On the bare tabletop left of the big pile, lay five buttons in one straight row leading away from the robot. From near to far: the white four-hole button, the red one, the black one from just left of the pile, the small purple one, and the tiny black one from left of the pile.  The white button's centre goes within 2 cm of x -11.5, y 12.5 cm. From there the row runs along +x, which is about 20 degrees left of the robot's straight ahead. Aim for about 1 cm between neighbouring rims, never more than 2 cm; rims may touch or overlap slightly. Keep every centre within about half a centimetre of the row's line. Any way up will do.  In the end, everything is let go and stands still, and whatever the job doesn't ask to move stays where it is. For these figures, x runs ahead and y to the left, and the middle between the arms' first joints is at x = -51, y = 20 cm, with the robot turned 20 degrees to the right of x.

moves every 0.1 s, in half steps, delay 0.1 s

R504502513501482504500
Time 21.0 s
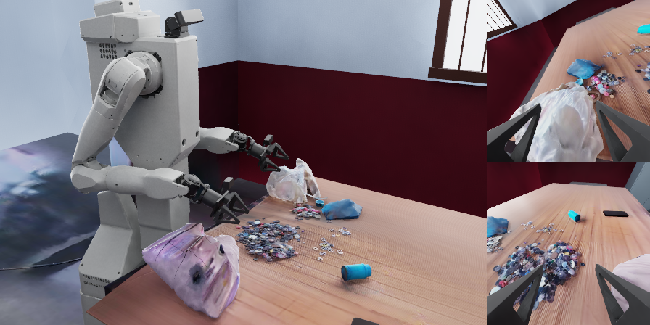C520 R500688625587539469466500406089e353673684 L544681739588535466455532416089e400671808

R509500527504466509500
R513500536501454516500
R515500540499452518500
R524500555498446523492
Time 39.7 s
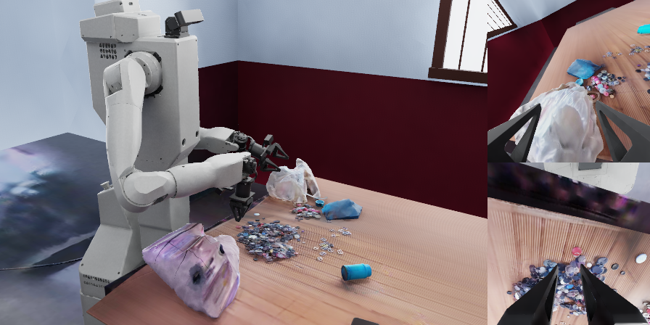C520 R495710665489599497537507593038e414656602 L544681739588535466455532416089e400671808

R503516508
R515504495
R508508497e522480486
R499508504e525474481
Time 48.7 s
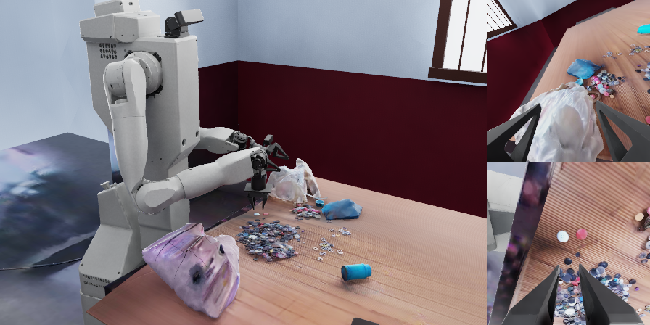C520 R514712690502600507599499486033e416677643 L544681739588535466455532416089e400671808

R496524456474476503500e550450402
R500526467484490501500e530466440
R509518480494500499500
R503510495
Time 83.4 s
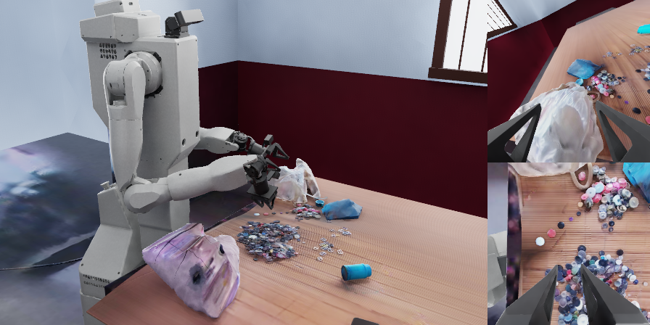C520 R523705681523591535582501442039e405682660 L544681739588535466455532416089e400671808

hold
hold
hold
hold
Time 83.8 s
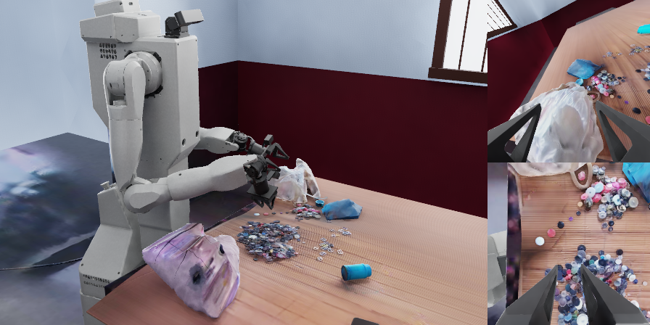C520 R523705680523591535582501442039e405682660 L544681739588535466455532416089e400671808

hold
hold
hold
hold
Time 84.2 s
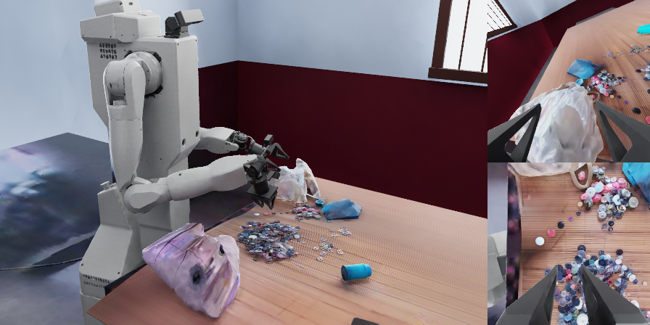C520 R523705680523591535582501442039e405682660 L544681739588535466455532416089e400671808

hold
hold
hold
hold
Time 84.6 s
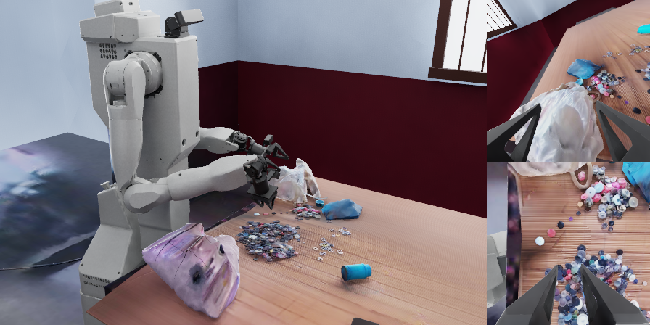C520 R523705680523591535582501442039e405682660 L544681739588535466455532416089e400671808

done
